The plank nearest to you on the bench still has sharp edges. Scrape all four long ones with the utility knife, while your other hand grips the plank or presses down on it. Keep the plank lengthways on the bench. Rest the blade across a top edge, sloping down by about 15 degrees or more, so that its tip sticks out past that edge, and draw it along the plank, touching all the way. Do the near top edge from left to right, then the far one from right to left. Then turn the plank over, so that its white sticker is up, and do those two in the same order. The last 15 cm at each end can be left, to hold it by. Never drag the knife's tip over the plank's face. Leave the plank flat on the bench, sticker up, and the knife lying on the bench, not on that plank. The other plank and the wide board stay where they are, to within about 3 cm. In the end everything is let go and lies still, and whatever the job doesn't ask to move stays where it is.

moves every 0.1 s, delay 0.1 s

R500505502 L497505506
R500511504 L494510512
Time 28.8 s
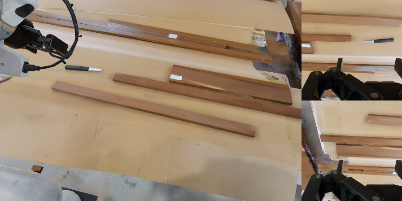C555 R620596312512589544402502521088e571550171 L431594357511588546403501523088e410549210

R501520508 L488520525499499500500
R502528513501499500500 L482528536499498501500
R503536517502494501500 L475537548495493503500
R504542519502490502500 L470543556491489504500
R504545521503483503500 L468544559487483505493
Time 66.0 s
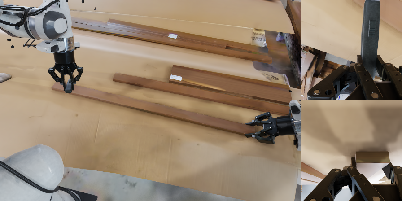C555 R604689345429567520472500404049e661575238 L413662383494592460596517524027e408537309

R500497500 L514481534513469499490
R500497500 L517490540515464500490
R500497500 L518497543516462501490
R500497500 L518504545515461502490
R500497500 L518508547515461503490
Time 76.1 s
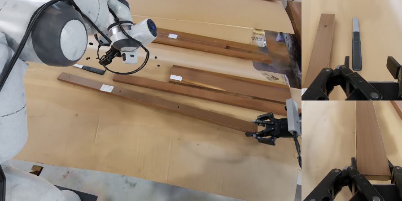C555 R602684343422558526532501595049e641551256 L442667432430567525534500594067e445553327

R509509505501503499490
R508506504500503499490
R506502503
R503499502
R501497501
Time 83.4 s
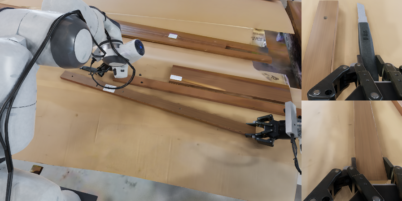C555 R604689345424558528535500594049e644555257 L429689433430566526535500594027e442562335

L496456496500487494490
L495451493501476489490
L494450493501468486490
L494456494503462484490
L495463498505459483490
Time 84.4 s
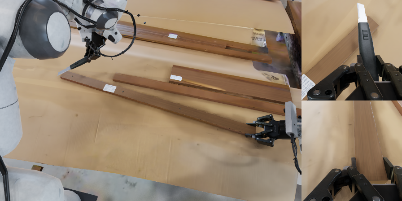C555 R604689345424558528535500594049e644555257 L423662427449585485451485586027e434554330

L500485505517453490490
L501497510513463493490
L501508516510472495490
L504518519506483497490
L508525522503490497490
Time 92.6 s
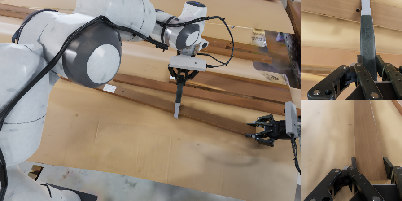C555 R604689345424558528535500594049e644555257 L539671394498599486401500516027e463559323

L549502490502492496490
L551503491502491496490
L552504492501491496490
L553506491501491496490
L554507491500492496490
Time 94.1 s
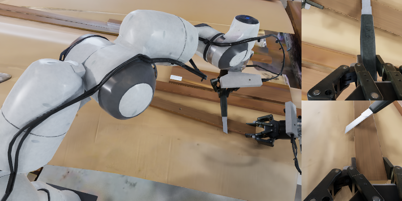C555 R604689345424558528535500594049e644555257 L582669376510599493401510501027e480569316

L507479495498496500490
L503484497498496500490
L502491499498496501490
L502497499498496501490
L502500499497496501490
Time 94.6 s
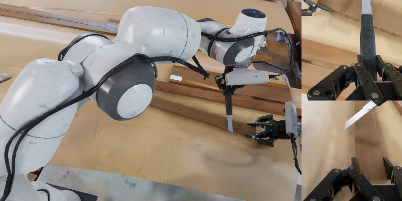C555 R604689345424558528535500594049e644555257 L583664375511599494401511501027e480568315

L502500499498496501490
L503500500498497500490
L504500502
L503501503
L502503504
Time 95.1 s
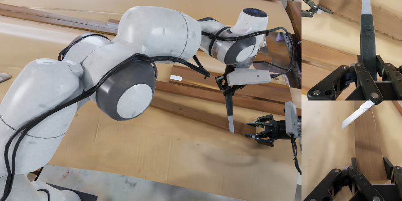C555 R604689345424558528535500594049e644555257 L584663374510599492401510498027e480569315

L502504504
L501504503
L501502501
hold
hold
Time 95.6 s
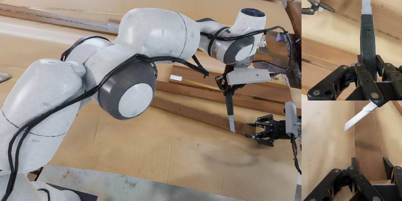C555 R604689345424558528535500594049e644555257 L584664375511599491401511497027e480570316

L499498500
L498499500
L498499500
L498499500
L498499500
L498499500
L498499500
hold
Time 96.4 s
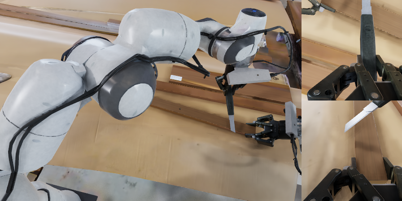C555 R604689345424558528535500594049e644555257 L584664375511599491401511497027e480570316

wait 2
L499491498
L499482496
L500476493500511501490
L500473490500520502490
L502476488501532503490
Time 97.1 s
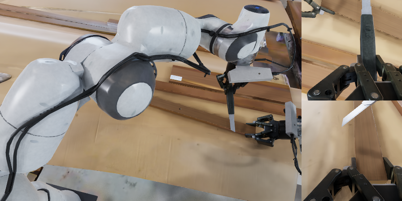C555 R604689345424558528535500594049e644555257 L584659373509599491401509505027e480569315

L504481488501540503490
L505487488501545503490
L507493488501547502490
L509498489501548502490
L510502490501548502490
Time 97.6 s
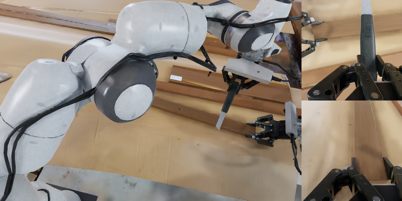C555 R604689345424558528535500594049e644555257 L583651367497600491418503557027e482569313

L511504490501549502490
L511504490501549501490
L510504489502549501490
L509504489502549501490
L507504488503550501490
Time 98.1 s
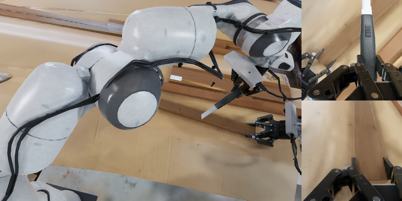C555 R604689345424558528535500594049e644555257 L585650363490600499468498595027e484570311

L504505486503550500490
L502505485503550499490
L499503484503550499490
L495501483503551499490
L493500484503551499490
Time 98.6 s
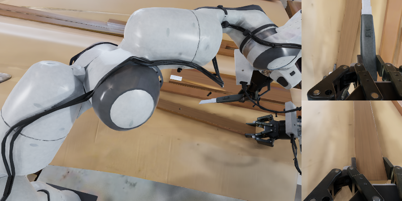C555 R604689345424558528535500594049e644555257 L589651359492599509530494595027e482566310

L492501483503551498490
L491503483503550497490
L490504482503550497490
L489505481502550496490e471469500
L489505480502550496490e472472501
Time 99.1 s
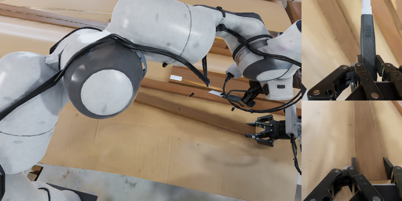C555 R604689345424558528535500594049e644555257 L589651353503599514581489558027e476558310

L489505480502550496490
L489506478501549496490
L489506478501549495490
L489508478500549495490
L489509477499548494490
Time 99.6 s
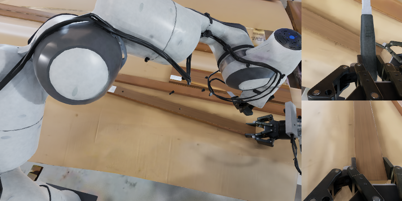C555 R604689345424558528535500594049e644555257 L589653346516598510599485497027e468552312

L485515472499544495490
L484520467498540495490
L480527466498527496490
L478531467498515496490
L479529475498506496490
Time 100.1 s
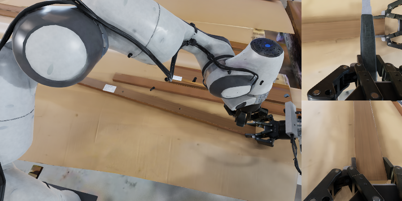C555 R604689345424558528535500594049e644555257 L583660336521598501587482455027e462551316

L479525482499503497490
L482516491
L485510497
L489504500
L492501501
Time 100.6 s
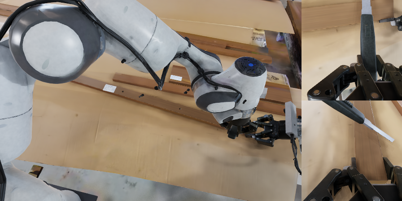C555 R604689345424558528535500594049e644555257 L578668330522598499585480451027e460551317

L494499502
L495498502
L496497502
L495498502
L496498501
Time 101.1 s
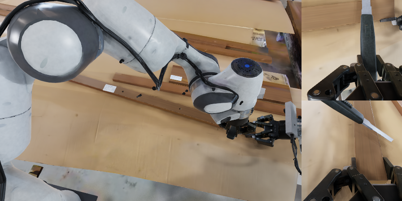C555 R604689345424558528535500594049e644555257 L578668331523597499585479451027e459550317

L497499500
hold
hold
hold
hold
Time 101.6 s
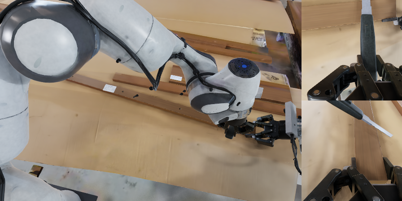C555 R604689345424558528535500594049e644555257 L577667331523597500586479453027e459549316

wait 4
L502500500
L502500500
L499504499
L496507498
L491512497
L486516495
L484518494
L482518494
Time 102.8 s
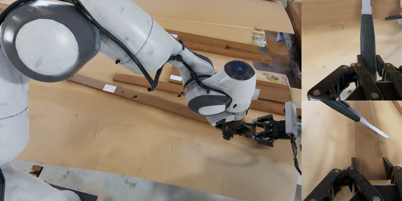C555 R604689345424558528535500594049e644555257 L574671330523597499586479453027e458549317

L480511497500499501490
L475507499499498503490
L468503503499496505490
L463499505499495505490
L457495506499494506490
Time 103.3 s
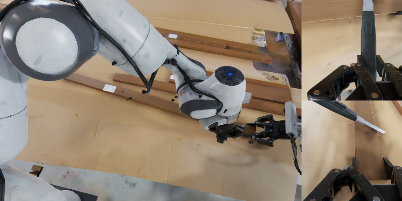C555 R604689345424558528535500594049e644555257 L568674331522597499587479455027e456548317

L453493506498493507490
L451492506498492508490
L450491506498492508490
L451492506498492508490
L452492506498492507490
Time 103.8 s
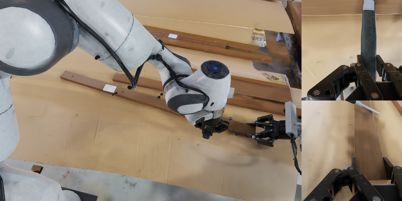C555 R604689345424558528535500594049e644555257 L554673335516599499592485464027e449543315

L453493507498492507490
L453494508498493507490
L453494509498493507490
L454494509498494506490
L454494510498495506490
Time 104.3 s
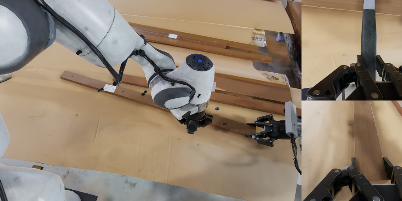C555 R604689345424558528535500594049e644555257 L539673340510599499596490475027e443538311

L454494510499496506490
L454494510499496506490
L454494510498496506490
L454494510498497506490
L454494511498497506490
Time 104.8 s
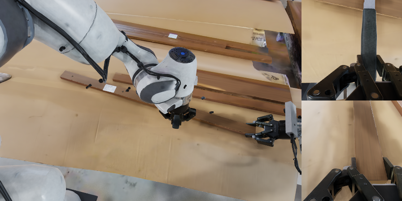C555 R604689345424558528535500594049e644555257 L524673346504600498599495484027e438535306

L454494512498497505490
L455495511498497505490
L455495511498498505490
L455495511498498505490
L456494511497498505490
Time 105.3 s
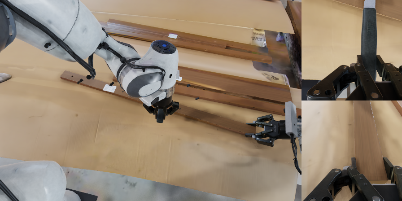C555 R604689345424558528535500594049e644555257 L508673352500600497600500491027e434532302

L455494512497498505490
L455494512497499504490
L456495513497499504490
L456496513496499504490
L456496514496498504490
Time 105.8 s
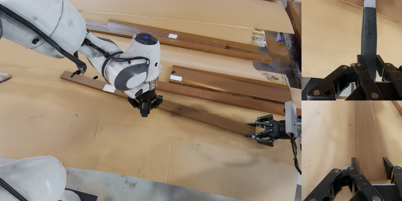C555 R604689345424558529535500594049e644555257 L492672359495600495600505497027e431530300

L456497515496498504490
L456497516496499503490
L456497517497499503490
L456497518497499503490
L456497519496499503490
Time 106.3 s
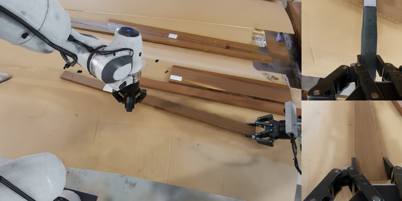C555 R604689345424558528535500594049e644555257 L475673366492599492600508503027e428530299

L456497520496500503490
L456496523494500504490
L457497524494500504490
L457498526493500503490
L460501526492501502490
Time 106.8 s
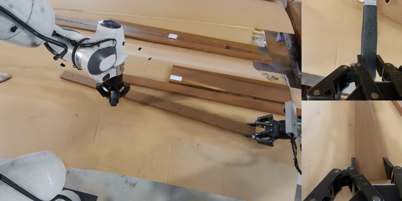C555 R604689345424558528535500594049e644555257 L457672373487598488599514509027e424531301

L460504526491501501490
L461506527491501500490
L462508527492501500490
L461508526492501500490
L461508525493501500490
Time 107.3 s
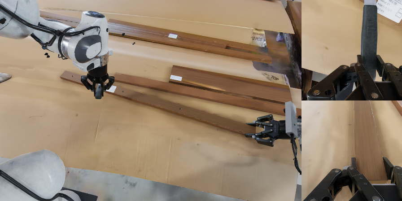C555 R604689345424558528535500594049e644555257 L440672381484597482598518512027e419533305

L460507524493501500490
L459506524494502500490
L458506523494502500490
L460506522494502499490
L462506521494502499490
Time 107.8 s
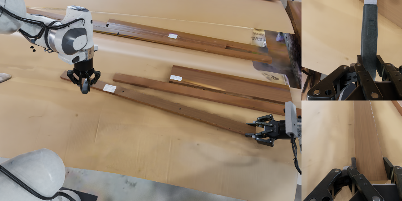C555 R604689345424558528535500594049e644555257 L424672388483596478597520515027e414536309

L471502519495503499490
L478497518495504499490
L489486518496504498490e485509509
L497476519496505498490e488506506
L501481515497505498490
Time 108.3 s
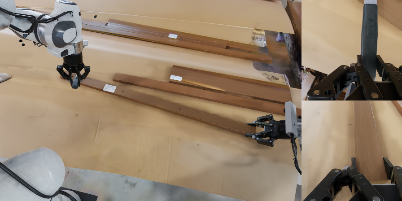C555 R604689345424558528535500594049e644555257 L415668393483596476596521516027e411538311

L502489510497505498490
L501498505497504498490
L500502501496504498490
L500503501496504498490
L500503501496504498490
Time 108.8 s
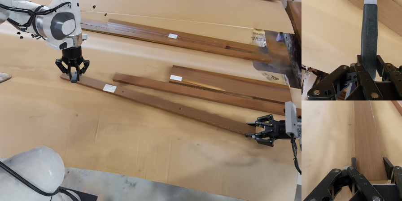C555 R604689345424558528535500594049e644555257 L415665395483596476597521515027e410538311

L501503502497504498490
L501503503498502498490
L501503503
L501501502
hold
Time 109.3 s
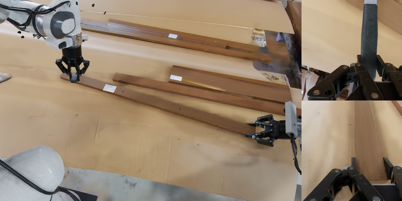C555 R604689345424558528535500594049e644555257 L415666396484595474597519511027e408539312

hold
L500498498
L500498498
L499498498
L499498498
R500499500 L500490500
R500498500 L501482501501498501490
R500498500 L504476508505490500490
R500498500 L507472514508482499490
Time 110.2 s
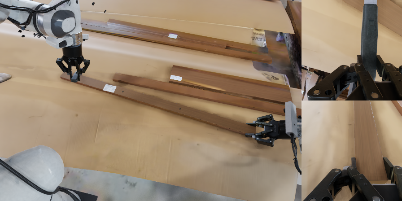C555 R604689345424558528535500594049e644555257 L415664398484595475597520512027e408539312

R500498500 L513475519513471497490
R500498500 L517481524516464496490
R500498500 L520490528519459497490
R500498500 L520498529520457499490
R500498500 L521506530520456501490
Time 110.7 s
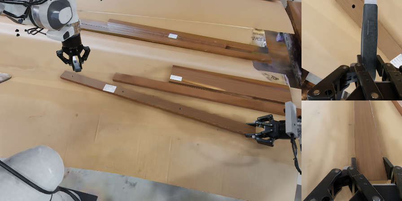C555 R604689345424558528535500594049e644555257 L419657409491599489585513551027e410538311

R500498500 L522512530519457502490
R500498500 L523521533517460505490
R500498500 L523529538516462507490
R500498500 L524546542512471505490
R500498500 L525559547509480503490
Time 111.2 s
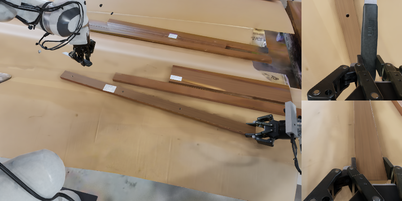C555 R604689345424558528535500594049e644555257 L426663420484599505550504586027e413541316

R500498500 L519563543505488500490
R500498500 L513564537503493499490
R500498500 L507553528502495499490
R500498500 L503542522502496499490
R500498500 L502528516503497500490
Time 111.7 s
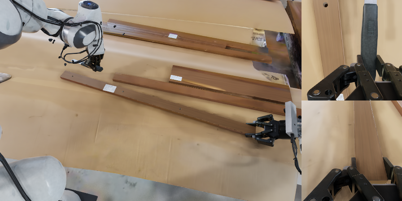C555 R604689345424558528535500594049e644555257 L431683429484599505544503590027e414553329

L503519513503497500490
L503512510503497501490
L503510508503497501490
L503508507503498501490
L502507507503498500490
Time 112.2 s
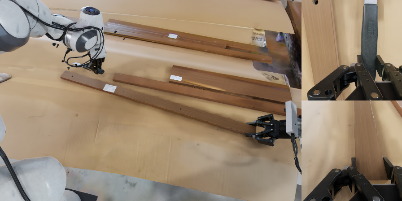C555 R604688345424558528535500594049e644555257 L431687431484599505543502590027e414557332

L502506507503498500490
L502505507503497500490
L502505506503498500490
L502505506503498500490
L502505505
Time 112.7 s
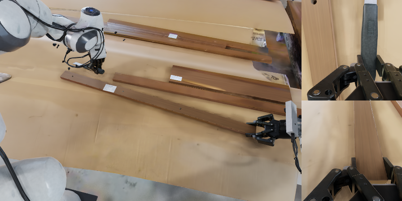C555 R604688345424558528535500594049e644555257 L431688432484599507543501590027e414557333

L502504503
L501502502
hold
hold
hold
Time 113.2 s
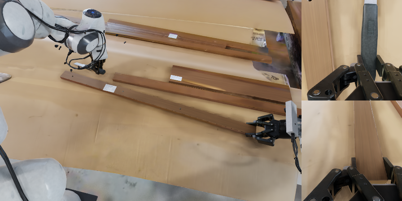C555 R604688345424558528535500594049e644555257 L432689433484598508542500591027e415558333

hold
hold
R499500499500500500522 L500500499499500500528
R499500499500500500522 L500500499499500500528
R499500499500500500522 L500500499499500500528
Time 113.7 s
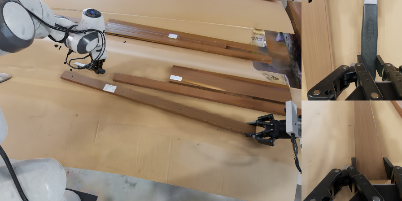C555 R604688345424558528535500594055e644555257 L432689433484598508542500591034e415558333

R500501500500500500516 L500500499499500500521
R501503499 L500500498499500500508
R501503499 L500500498
R501503499 L500500498
R501503499
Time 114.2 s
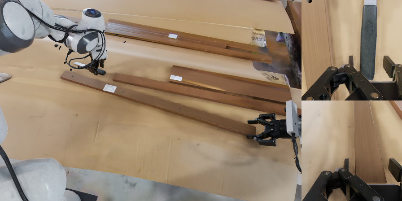C555 R604687345423557528535500594071e644555256 L431689433484598508542500591055e415558333

R501503499
R501503499
R501503499
R501503500
R501502500
R500502501
